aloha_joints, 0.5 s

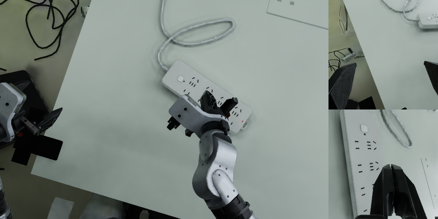R joints -29 -16 38 -10 -37 53 26, 342 -38 95, 75 25 -61, 66 -36 66, 0. L joints 5 27 43 -28 4 50 -72, 233 272 155, 75 -33 -57, -38 -92 3, 82. Camera 140 -5 915, 18 5 -98, 29 -96 0
[0.083, 0.476, 0.757, -0.495, 0.062, 0.871, -1.265, 1.00, -0.501, -0.279, 0.672, -0.173, -0.640, 0.918, 0.462, 0.00]

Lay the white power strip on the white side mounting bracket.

[0.083, 0.476, 0.757, -0.495, 0.062, 0.871, -1.265, 1.00, -0.595, -0.361, 0.554, -0.102, -0.472, 0.881, 0.714, 1.00]
